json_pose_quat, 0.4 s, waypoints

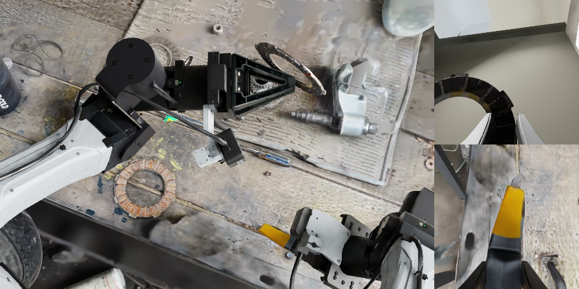R 256 -157 105, 1 67 -74, 100 2 3, 25. L 375 -49 361, 34 -93 13, 25 -4 -97, 19. Camera 20 -105 1051, 34 14 -93, 38 -93 0
{"right": {"position": [0.256, -0.157, 0.105], "rotation": [0.245, -0.649, -0.671, -0.261], "gripper": 0.025}, "left": {"position": [0.375, -0.049, 0.361], "rotation": [0.213, -0.042, 0.660, -0.719], "gripper": 0.019}}

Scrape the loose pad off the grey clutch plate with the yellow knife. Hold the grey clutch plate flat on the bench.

{"right": {"position": [0.271, -0.185, 0.111], "rotation": [0.258, -0.676, -0.668, -0.173], "gripper": 0.008}, "left": {"position": [0.311, -0.043, 0.506], "rotation": [0.429, 0.206, 0.480, -0.737], "gripper": 0.005}}
